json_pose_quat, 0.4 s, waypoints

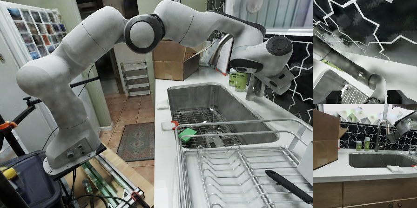R 711 -468 399, 71 23 -66, -20 -83 -51, 53. Camera -111 -625 677, 60 67 -44, 70 -71 -12
{"arm": {"position": [0.711, -0.468, 0.399], "rotation": [0.210, -0.889, 0.197, -0.355], "gripper": 0.053}}

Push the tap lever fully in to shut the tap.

{"arm": {"position": [0.717, -0.453, 0.404], "rotation": [0.213, -0.888, 0.197, -0.357]}}
